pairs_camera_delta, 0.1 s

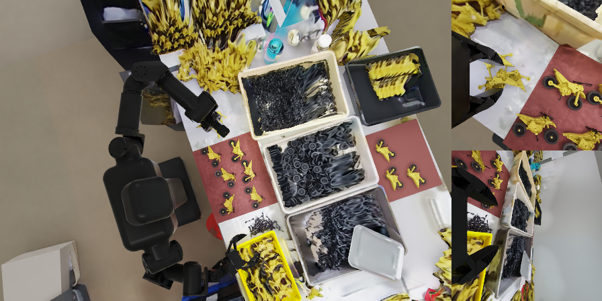R 132 410 1285, 79 -53 31, 58 81 -8, 94. L -64 -140 1499, 13 7 99, -65 76 3, 60. Camera 1511, 0 -9 -100

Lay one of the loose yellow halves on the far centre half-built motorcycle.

L: position x=+0 y=+1 z=+7 rotation rx=+0.1 ry=-0.1 rz=+0.0 grip=-1
